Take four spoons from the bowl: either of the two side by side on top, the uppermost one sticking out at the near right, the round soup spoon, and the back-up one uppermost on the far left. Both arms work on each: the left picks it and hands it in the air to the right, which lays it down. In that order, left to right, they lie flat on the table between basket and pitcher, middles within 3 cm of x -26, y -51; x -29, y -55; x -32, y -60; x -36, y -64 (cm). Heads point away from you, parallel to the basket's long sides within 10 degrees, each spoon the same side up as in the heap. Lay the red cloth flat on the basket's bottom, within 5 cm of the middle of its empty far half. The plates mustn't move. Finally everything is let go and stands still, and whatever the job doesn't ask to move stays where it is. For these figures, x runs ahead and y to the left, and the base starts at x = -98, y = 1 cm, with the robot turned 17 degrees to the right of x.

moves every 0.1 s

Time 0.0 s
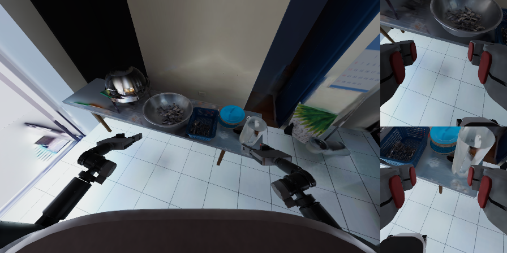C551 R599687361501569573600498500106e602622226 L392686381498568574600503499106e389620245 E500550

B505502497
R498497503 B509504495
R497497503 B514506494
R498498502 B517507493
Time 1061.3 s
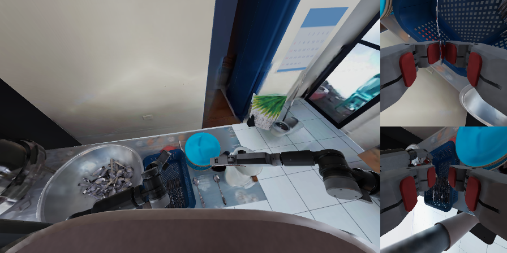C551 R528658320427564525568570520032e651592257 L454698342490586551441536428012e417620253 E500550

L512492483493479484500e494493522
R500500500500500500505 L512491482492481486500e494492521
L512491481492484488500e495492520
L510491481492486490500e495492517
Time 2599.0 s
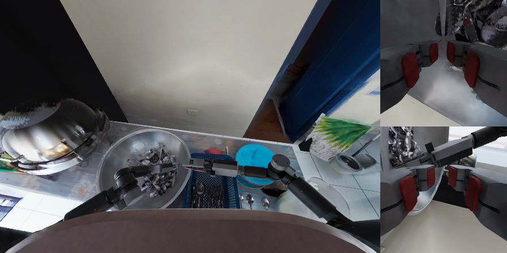C550 R492666321404519520479403491029e610622250 L473712338538582543408537512023e399625245 E500550

hold
hold
hold
hold
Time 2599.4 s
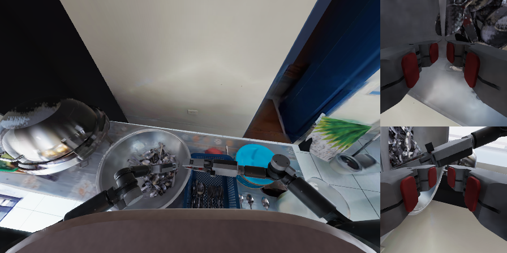C550 R492666321404519520479403491027e610622250 L473712338538582543408537512022e399625245 E500550

hold
R500500500500500500506
hold
hold
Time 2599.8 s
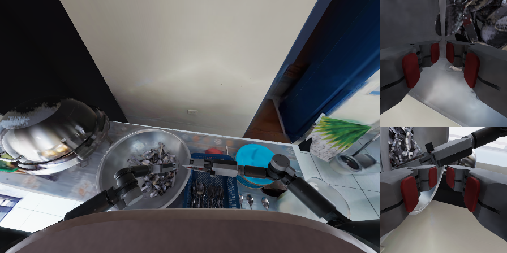C550 R492666321404519520479403491024e610622250 L473712338538582542408537512022e399625245 E500550

R500500500500500500507
L501501500500500500505
hold
R500501500500500500506
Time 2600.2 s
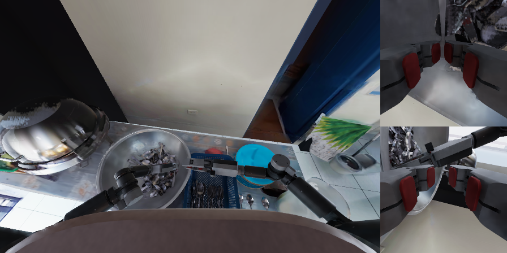C550 R492666321404519520479403491032e610622250 L473712338538582542408537512020e399625245 E500550

hold
hold
hold
hold
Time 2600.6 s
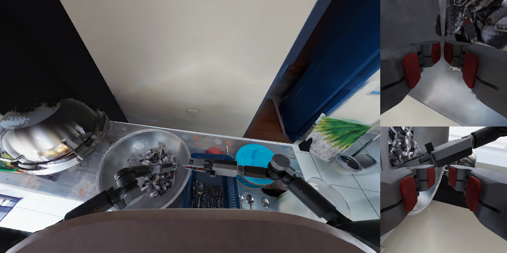C550 R492666321404519520479403491029e610622250 L473712338538582542408537512020e399625245 E500550

L500500500500500500506
hold
hold
hold
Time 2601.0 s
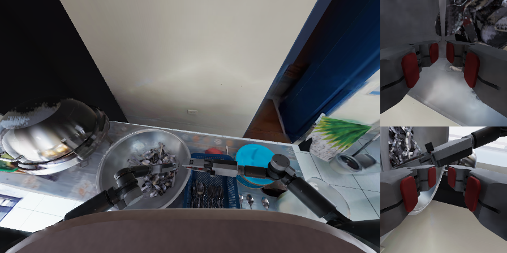C550 R492666321404519520479403491029e610622250 L473712338538582542408537512023e399625245 E500550

hold
R500500500500500500506
hold
hold
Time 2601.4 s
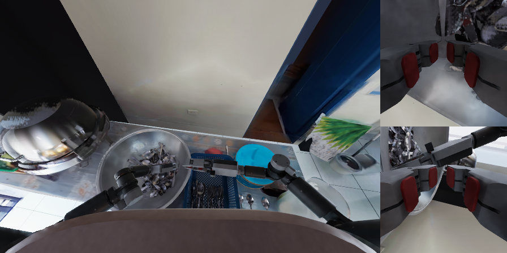C550 R492666321404519520479403491024e610622250 L473712338538582542408537512024e399625245 E500550

R500500500500500500507
hold
L500500500500500500505
R500500500500500500505
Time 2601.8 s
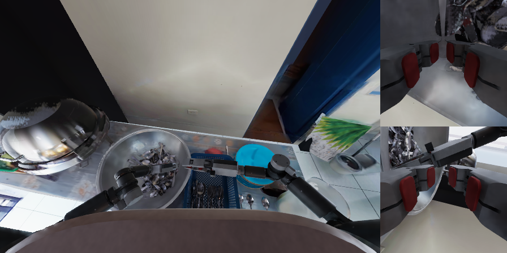C550 R492666321404519520479403491032e610622250 L473712338538582542408537512021e399625245 E500550

hold
hold
hold
R501500500500500500505
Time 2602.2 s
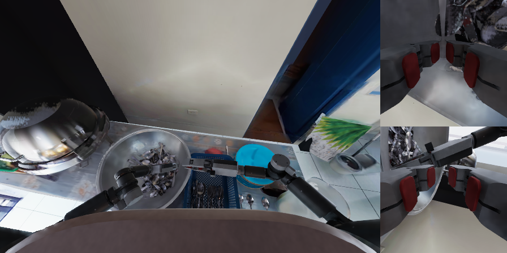C550 R492666321404519520479403491032e610622250 L473712338538582542408537512021e399625245 E500550

hold
L500500500500500500505
R500500500500501500506
hold
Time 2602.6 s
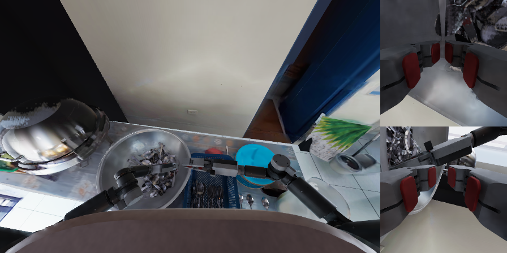C550 R492665322404518520479403490028e610622249 L473712338538582542408537512019e399625245 E500550

hold
R500500500500500500505
hold
hold
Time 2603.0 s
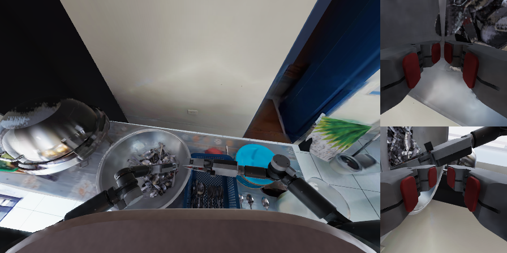C550 R492666321404518520479403491026e610622249 L473712338538582542408537512018e399625245 E500550

R500500500500500500506 L500500500500500500505
hold
hold
R500500500500500500507
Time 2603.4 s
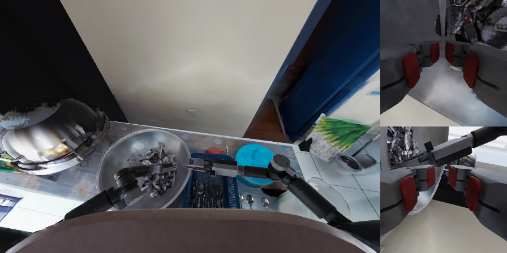C550 R492666322404518520479403491032e610622249 L473712338538582542408537512022e399625245 E500550

hold
hold
hold
L500500500500500500505
